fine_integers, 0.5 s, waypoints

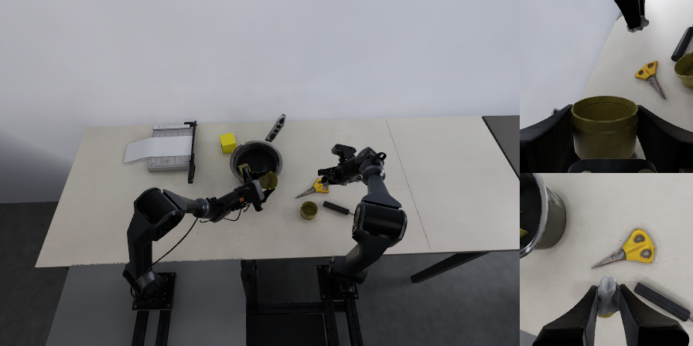R 317 -300 148, 27 38 -89, 3 -92 -38, 22. L 321 -86 152, 55 -80 -24, -67 -25 -70, 61. Camera -191 -31 1031, 53 -3 -85, -5 -100 0
31657,-29995,14808,-27203,397,-3767,2210,32072,-8609,15247,15162,-18551,18786,6123

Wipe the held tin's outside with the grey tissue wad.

30171,-22283,19562,-23858,4247,-2652,0,31995,-8591,15305,15124,-18552,18767,2120
